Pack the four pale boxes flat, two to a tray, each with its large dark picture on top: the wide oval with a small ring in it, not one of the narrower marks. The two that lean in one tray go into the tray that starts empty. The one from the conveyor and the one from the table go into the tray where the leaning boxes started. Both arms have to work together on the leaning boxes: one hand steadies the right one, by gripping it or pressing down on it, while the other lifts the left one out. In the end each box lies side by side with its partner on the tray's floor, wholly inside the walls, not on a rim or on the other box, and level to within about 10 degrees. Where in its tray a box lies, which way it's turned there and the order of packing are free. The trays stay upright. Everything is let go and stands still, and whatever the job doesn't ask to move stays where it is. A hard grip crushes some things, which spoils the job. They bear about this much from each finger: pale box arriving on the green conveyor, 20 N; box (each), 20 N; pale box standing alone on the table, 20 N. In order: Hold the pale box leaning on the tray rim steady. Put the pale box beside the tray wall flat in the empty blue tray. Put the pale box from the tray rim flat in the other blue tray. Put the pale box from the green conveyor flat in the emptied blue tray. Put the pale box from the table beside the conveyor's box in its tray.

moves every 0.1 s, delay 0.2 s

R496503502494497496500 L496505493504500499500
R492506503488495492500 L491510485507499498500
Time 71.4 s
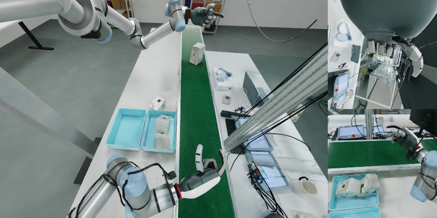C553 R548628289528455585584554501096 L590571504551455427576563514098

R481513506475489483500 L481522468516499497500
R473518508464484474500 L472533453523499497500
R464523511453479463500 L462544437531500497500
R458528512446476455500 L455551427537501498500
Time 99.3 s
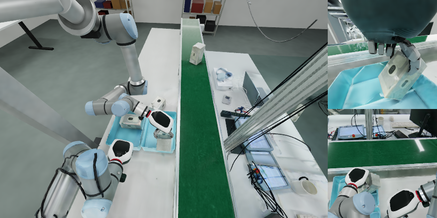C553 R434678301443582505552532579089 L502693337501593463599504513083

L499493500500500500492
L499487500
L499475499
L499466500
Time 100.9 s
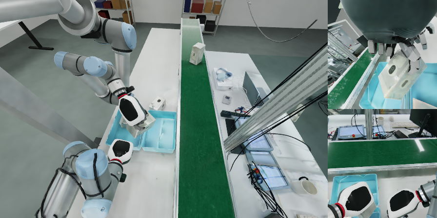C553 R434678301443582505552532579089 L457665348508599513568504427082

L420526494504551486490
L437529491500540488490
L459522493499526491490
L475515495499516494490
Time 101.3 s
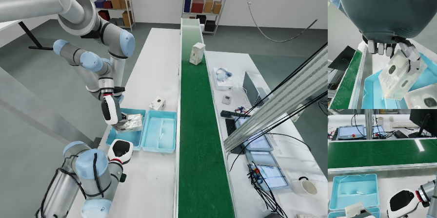C553 R434678301443582505552532579089 L434670348526596512525505403082

L487508498499508497490
L493504499500504499490
L497502500
L498501500
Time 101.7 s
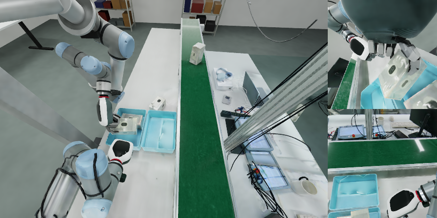C553 R434678301443582505552532579089 L429673346531595507513503401082

hold
hold
hold
hold
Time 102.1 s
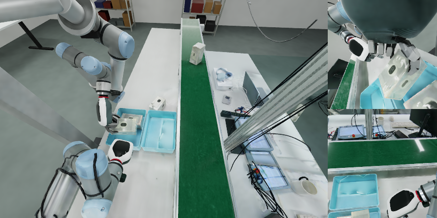C553 R434678301443582505552532579089 L428673346531595507511503401082

L500510498498502498490
L498521496496504497490
R507503508498501502500 L496541495492508494490
R513507515497502504500 L495558494488511492490
R524514534494502507500 L498566496488511491490
R532520550492502510500 L502569498488510490490
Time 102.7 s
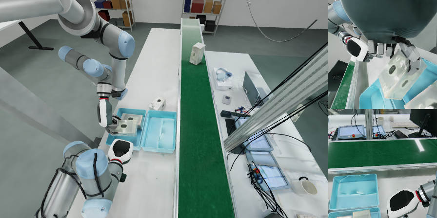C553 R434679302442581505552532579089 L427680345534594502507499400082

R527526560492497510500 L504562500492507493490
R519528565493493510500 L504554501495504495490
R501529560496487507500 L503543502497502497490
R486529553500482505500 L502533501
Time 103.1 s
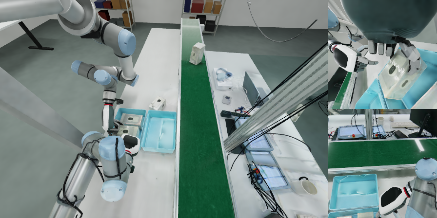C553 R441684314436577500550541576089 L427696344541591491499490401082

R482531538501485503500 L501523501499500499519
R481534525502489501500 L501514500499500500519
R485532515501493501500 L501510500500500500515
R489529508501496500500 L500508500500500500506
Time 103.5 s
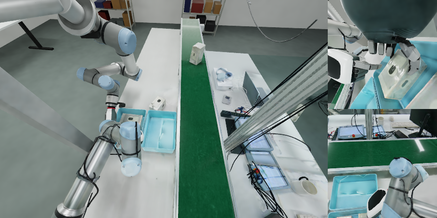C553 R439691325434574491538543582089 L428703344542590489499489401087

R493521505 L500506500500500500505
R496514502 L500504500
R497508501 L500502500
R498505500
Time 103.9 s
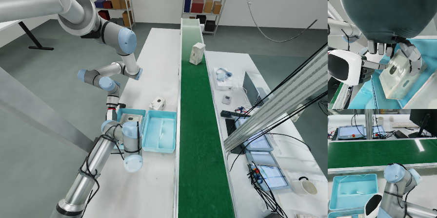C553 R436697327434575490535543583089 L428705345542590489499489401089

R499503500
R499502500
hold
hold
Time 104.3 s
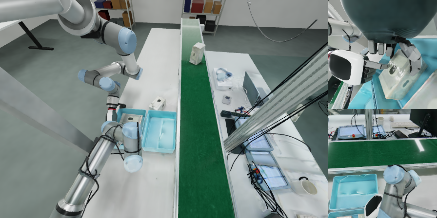C553 R436699327434575490535543583090 L428705345542590489499489401089

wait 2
L499492500
L498485500
L493473501
L488463501
L484463508501499499500
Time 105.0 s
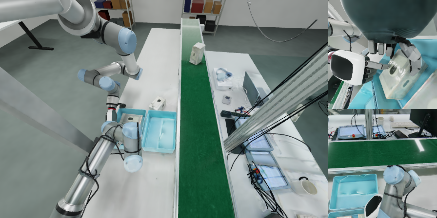C553 R436699327434575490535543583090 L428704345542590489499489401089

L481465515503499497500
R503491497 L486475532508495493500
R506483493 L491484546512493490500
R514472487500502500500 L507490554513488488500
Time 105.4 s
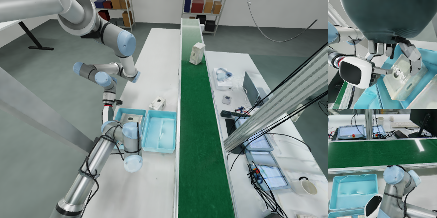C553 R436699327434574490535543583090 L424695347543590491499490400090

R521463482500504500500 L521494558513484486500
R539459473500511500500 L546492558511478485500
R554458465500516500500 L567490556509472484500
R570463457500524500500 L585487555505468485500
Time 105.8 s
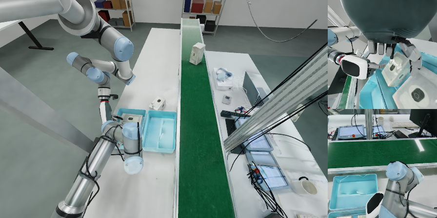C553 R439692324434574491537543582090 L426693360552585506510501400090

R582467452500529500500 L597484553502466486500
R591473450502533501500 L604483552499466489500
R597476449503536501500 L608484553497467491500
R594480451504535502500 L609484555495468495500
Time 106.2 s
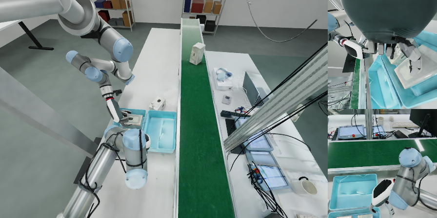C553 R457683314433574504553543573090 L446690373558578524536502407090

R590483453505534502500 L609485557493469498500
R574486461505528502500 L607484561491470501500
R560490468504522501500 L604482564489470503500
R540494478503515501500 L600478569487470505500
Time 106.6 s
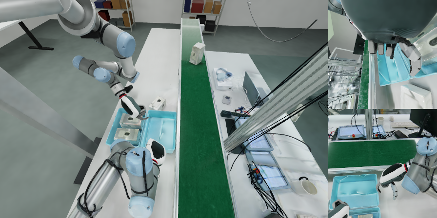C553 R479679302436573526571542556090 L473687386553577536559497419090

R525496486502509500500 L597474572485470507500
R514498492501505500500 L591469577482470508500
R507499496 L586464581479469508500
R504500498 L579460586476469507500
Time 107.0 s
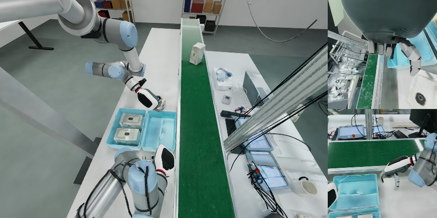C553 R488677298439572535577541549090 L497682402540583538577492437090

R502501498 L573456589474469506500
R502501499 L567454593472469505500
L562453596470468503500
L558453599469468501500
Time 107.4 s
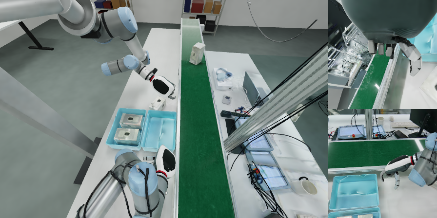C553 R489677297440572536578541548090 L517672423526592529591486462090

L554453601468468499500
L551453602467469496500
L549453604466469495500
L547453605465471492500
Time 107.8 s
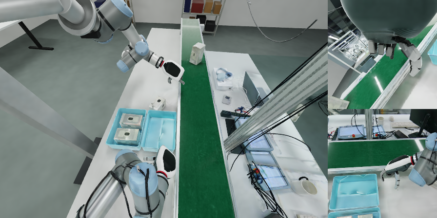C553 R489677297440572536578541548090 L531661446520597511598481492090

L546453606465471491500
L544454607464473489500
L543454607463474487500
L543455608462477485500
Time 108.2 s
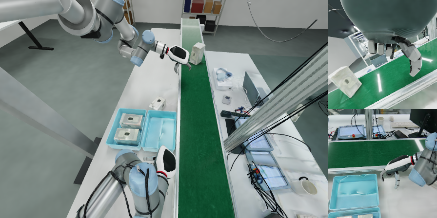C553 R489677297440572536578541548090 L543650471526596488595477522090

L542456609462478483500
L542457610461480482500
L541458610461482480500
L540462611461484479500
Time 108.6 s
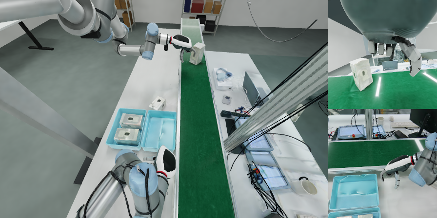C553 R489677297440572536578541548090 L553640497543584466584476548090

L540465611462486478500
L535476601465488478500
L531486591469490480500
L523502568477493484500
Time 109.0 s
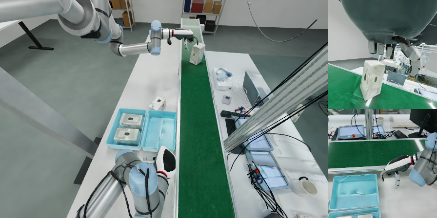C553 R489677297440572536578541548090 L563631523561561449573481566090

L517515549484496488500
L510524529490498492500
L505531517494499496500
L502525508497499498500
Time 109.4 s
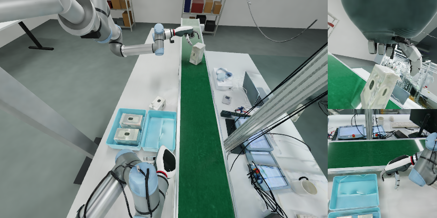C553 R489677297440572536578541548090 L569632539571542443567485573090

L501518504
L501510502
L500505501
L500503500
